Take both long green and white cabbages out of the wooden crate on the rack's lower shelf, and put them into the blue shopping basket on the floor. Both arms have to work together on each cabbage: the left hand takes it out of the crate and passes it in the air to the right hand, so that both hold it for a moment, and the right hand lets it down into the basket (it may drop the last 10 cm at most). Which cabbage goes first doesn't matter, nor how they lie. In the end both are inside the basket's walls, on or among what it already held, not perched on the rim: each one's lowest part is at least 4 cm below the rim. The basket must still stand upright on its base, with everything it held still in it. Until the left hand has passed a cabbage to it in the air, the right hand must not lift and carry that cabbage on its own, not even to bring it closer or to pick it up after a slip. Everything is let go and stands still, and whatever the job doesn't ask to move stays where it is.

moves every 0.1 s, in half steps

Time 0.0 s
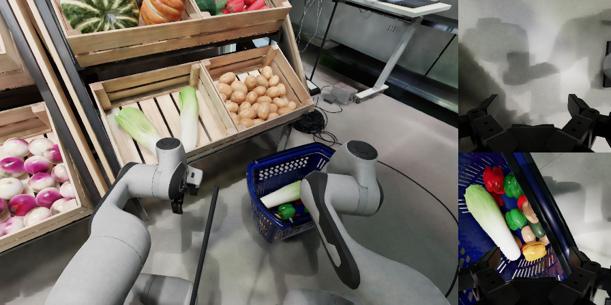C547 R581674355500599516489516402085e570618225 L458696363500600499488499401085e447611246

L503486495500512500500
L506472490500524500500
L510448480500540500500
L510436476500552500500
L513426472502558501500
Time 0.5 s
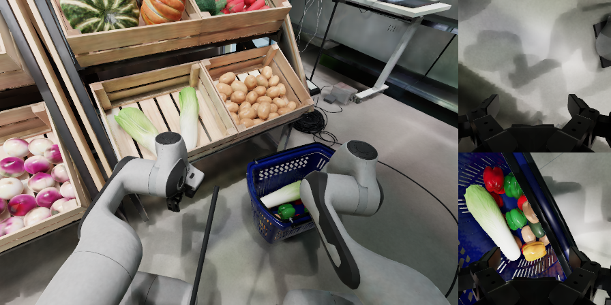C547 R581674355500599516489516402085e570618225 L461685359500600500456500410085e442614241

L513420472503558502500
L509402478511550509500
L502384482518544513500
L495374492523530519500
L488376500525520520500
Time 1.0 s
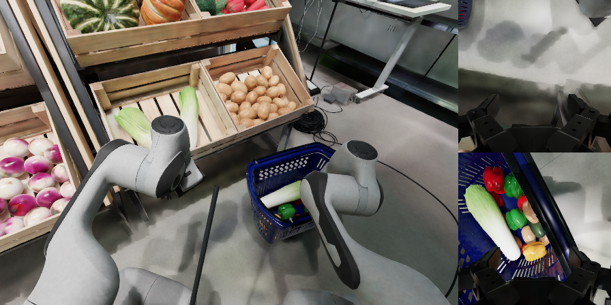C547 R581674355500599516489516402085e570618225 L462656356491598517424504435085e435620234

L475388529526510519500
L461396547524502515500
L444418574518494509500
L442432589516488505500
L438462603513488501500
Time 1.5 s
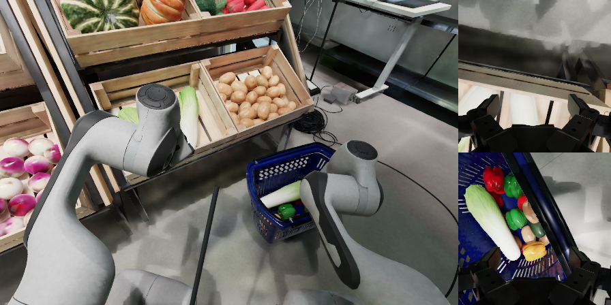C547 R581674355500599516489516402085e570618225 L450633372481592535426509434085e439616239

L435480603512488500500
L440524592507490500500
L447552585506494501500
L471558555
L482544533
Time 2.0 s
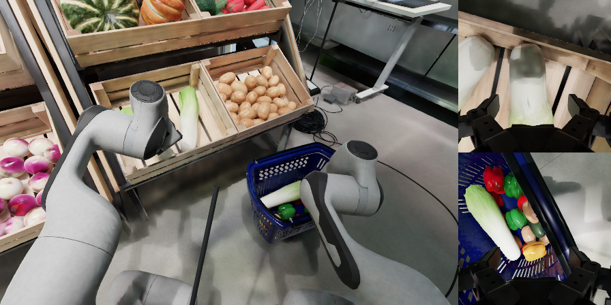C547 R581674355500599516489516402085e570618225 L437641392478590539430513430085e441610250

L494516510
L497504505
hold
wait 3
L494512517499496502500
L488522535496494502500
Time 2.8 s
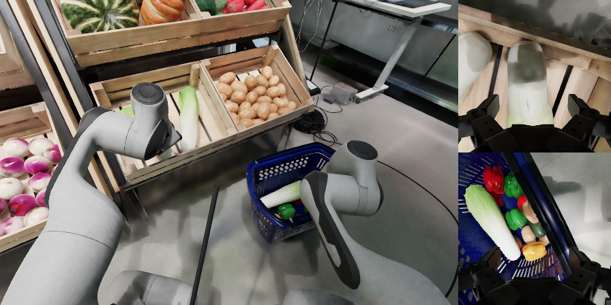C547 R581674355500599516489516402085e570618225 L436644395477590538431512429085e441609252

L485540543
L485548535
L486544519
L488540516
L492534516
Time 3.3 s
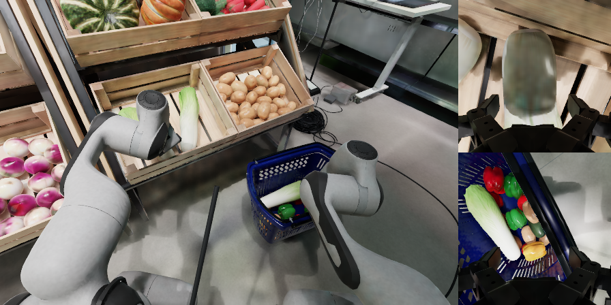C547 R581674355500599516489516402085e570618225 L432655402476590537431511428085e442606259

L492534516
L495520508502500501460
L496508502502500501460
L498500499500500500460
L498504499500500500460
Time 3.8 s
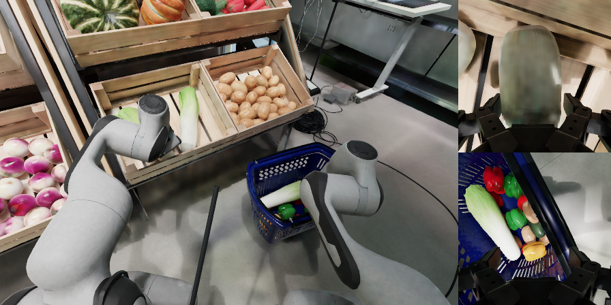C547 R581674355500599516489516402085e570618225 L431658404476589538431512428074e442606260

L500504500500500500460
L500504500500500500460
L500504500
L500504500
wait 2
R500480500 L505478492
R500462500 L510454485
R496430500500498500500 L520408472
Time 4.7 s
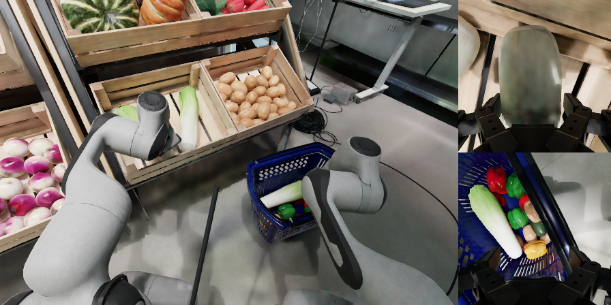C547 R581669355500599516489516402085e570618225 L432653402475589538432512428074e443606259

R493414500502496501500 L524382465
R478402505508484503500 L526370462
R465402507513476506500 L528374463
R450422509519466507500 L549386462496510495490
R444438507524458508500 L568394463496520491490
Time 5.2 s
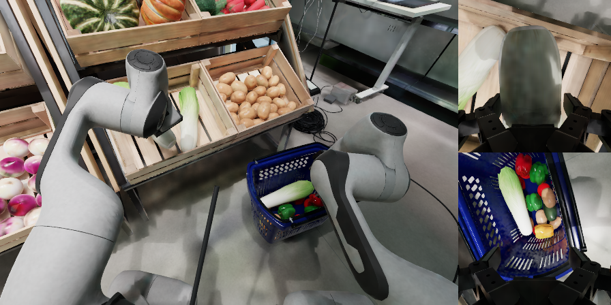C547 R572646357492596527510528405085e575618224 L442622392479590538428513431074e442607256

R440454510525458509500 L599434470496536481490
R443460509525458509500 L619470475494548475490
R443464512525456509500 L628510484495554471490
R443462512525456509500 L622516486495556471490
R444460510525458509500 L617518486496558469490
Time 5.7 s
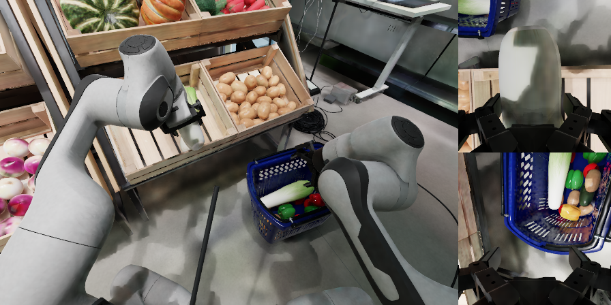C547 R557634359471586542542551425085e587622221 L473618387518592534410529469074e436607258

R444460510525458509500 L616516485495556471490
R443460509527458510500 L617514486495556471490
R444462510525456509500 L619514487495556471490
R443462509525456509500 L621514488496556469490
R441458511525456509500 L620514485496556469490
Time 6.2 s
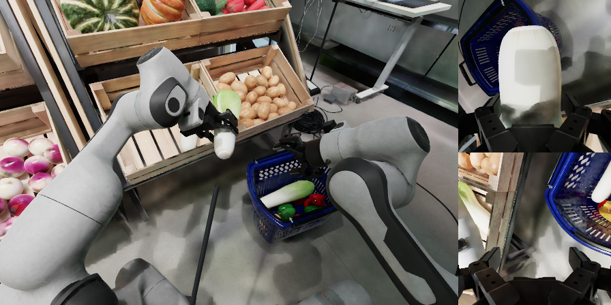C547 R541623361448573545562568461085e600623225 L504623383553584511416552514074e432606268

R445458513522460509500 L618514484495554471490
R449462513519464507500 L613512488496552472490
R463472510516474505500 L589506490497540479490
R472478506511482505500 L564500493498528485490
R489492503505492503500 L525492494500514493490
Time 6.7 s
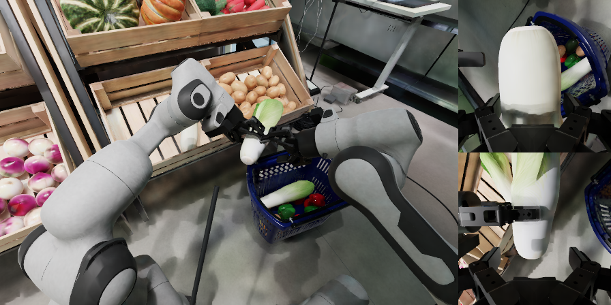C547 R531616363434563540564575487085e608621233 L527628380567573486436567538074e436604281

R496496502 L505490496
L497492498
L500494496
L502496497
L501496498
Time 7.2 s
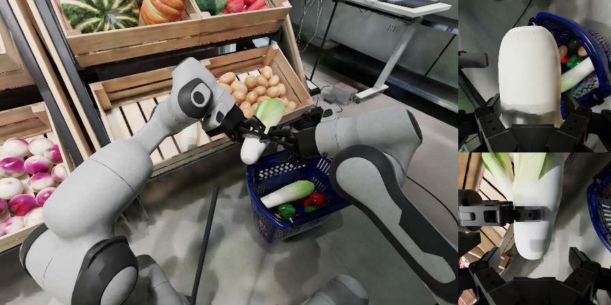C547 R531616364433563540564576488085e608621233 L527627380568572486437567539074e437604281

hold
hold
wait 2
R486512508
R471524517
R459536524
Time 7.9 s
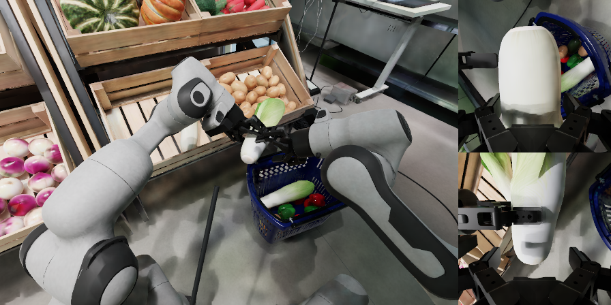C547 R528618365433563539564576488085e607620234 L527627380568572486437567539074e437604281

R457536523
R465532518
R471528517
R473524516
R474522515
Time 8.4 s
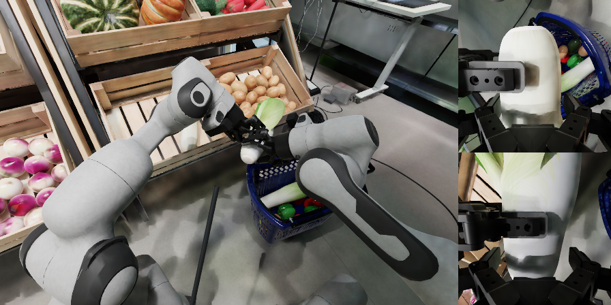C547 R519627371433563540564576488085e605616239 L527627380568572486437567539074e437604281

R483514508500500500460
R493508503500500500460
R501500498500500500460
R501500498500500500460
R499500497500500500460
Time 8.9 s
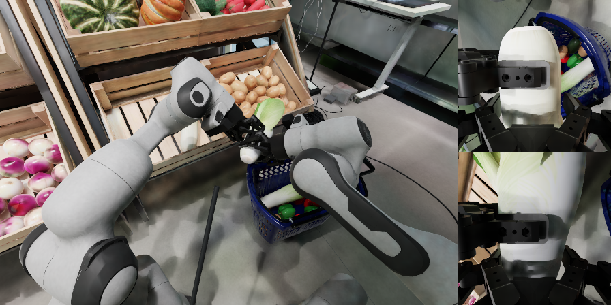C547 R517628372434563540564575487066e605615241 L527627380568572486437567539074e437604281

R499500497500500500460
R499500497500500500460
hold
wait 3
L500498500500498500514
L500498500500498500511
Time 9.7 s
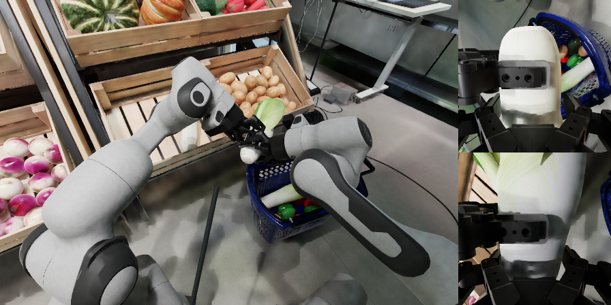C547 R517628372434563540564575487066e605616240 L527626380568572486437567539077e437604281

R498500499 L482480503500498500511
R500500500 L464462508500500500506
L429432515
L413418519500498504500
R517498503494508494490 L399450529502486523500
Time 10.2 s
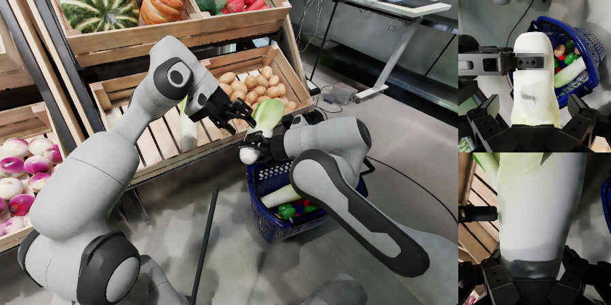C547 R517628371434564540565575486066e604615240 L513613383567574488434565538085e437604282

R527504503486516489490 L396482534506474539500
R546508503476528478490 L409518533510468549500
R553508505469534474490 L420532530509466550500
R562510506465540469490 L425542529510464551500
R561508505464540471490 L424538531510464551500
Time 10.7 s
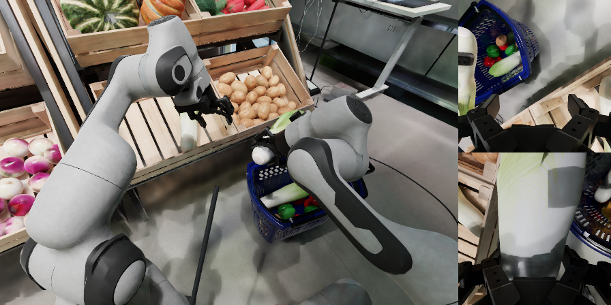C547 R529631372456582537569557455066e594612239 L494617391534594508407532520085e439603281

R561510505464540471490 L419536527510464551500
R561510505464540471490 L419536527510464551500
R567524506464540471490 L417552538510466549500
R569538503462540469490 L414568547509466546500
R571570504468534473490 L424586554506476532500
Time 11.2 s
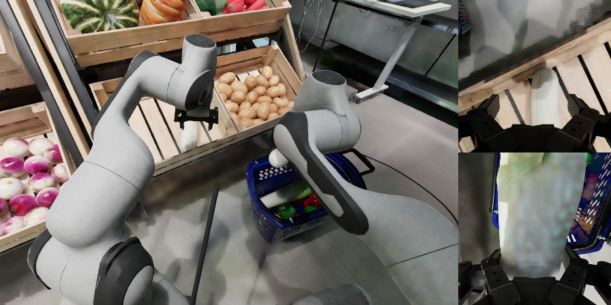C547 R548640373494599513552514416066e581606251 L472631402483597520402485488085e443603281

R570590506474528477490 L441590553504488519500
R556606504485518486490 L459572538503494507500
R546606503493510493490 L468552529
R527580503 L485520512
R520556498 L491504504
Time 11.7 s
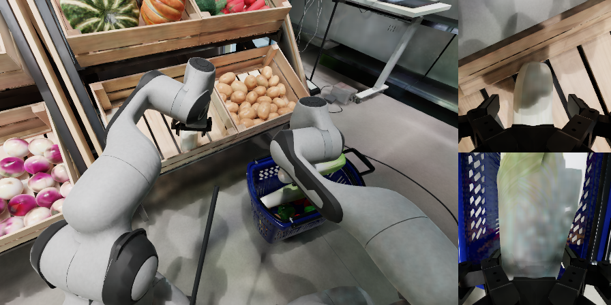C547 R560664374504600502542500409066e579605255 L465645409478595521403481484085e444603282

R507520500 L494498499
R504504498 L491498499
L491502499
L491502499
L494500499
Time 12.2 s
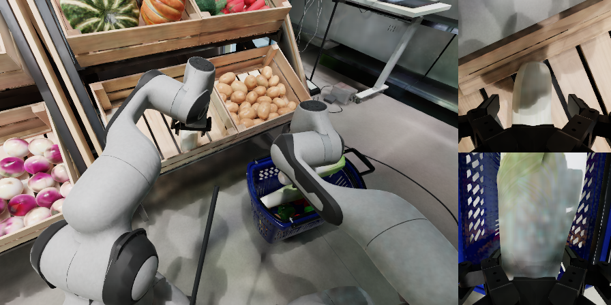C547 R560666374504600502543500410066e579605254 L464645409477595521403481483085e444603282

hold
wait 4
R500526500 L497512501
R500552500 L493522503
R500596500 L491536506500502500500
R499616502 L489540507
